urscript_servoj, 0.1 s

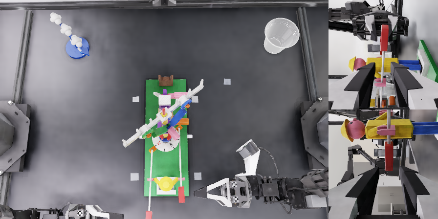R joints 38 29 55 38 -85 86, -153 -80 90, -2 100 0, 0 0 -100, 23. L joints -54 32 49 124 86 -83, -196 109 90, 3 -100 1, -2 -1 -100, 18. Camera -156 -7 800, 29 1 -96, -1 -100 -1
servoj([0.6685, 0.5067, 0.9542, 0.6565, -1.4859, 1.4966]) # right
rq_move(160) # right
servoj([-0.9475, 0.5521, 0.8522, 2.1686, 1.4951, -1.4524]) # left
rq_move(181) # left

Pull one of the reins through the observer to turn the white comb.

servoj([0.6631, 0.5065, 0.9519, 0.6510, -1.4853, 1.4910]) # right
rq_move(155) # right
rq_move(175) # left
